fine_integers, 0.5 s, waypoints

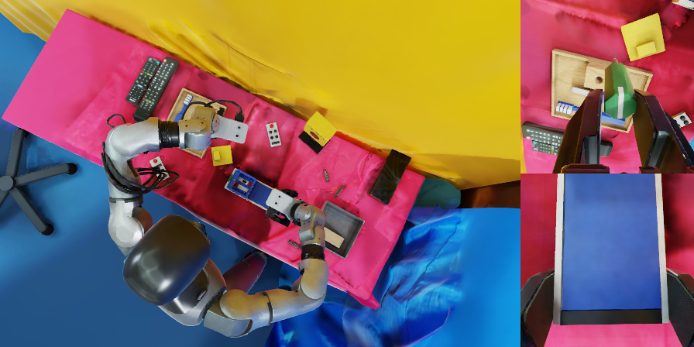R 265 -70 17, -11 57 -81, 99 16 -2, 66. L 304 172 161, 9 3 -100, -90 -42 -9, 20. Camera 184 -74 1131, 11 8 -99, 62 -78 0
26503,-7033,1742,-16899,-19801,-5218,6615,30440,17167,16093,-25818,16513,-886,1973

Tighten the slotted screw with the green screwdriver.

26500,-7009,1748,-16876,-19807,-5228,2567,26432,5272,13875,-24177,19878,153,0
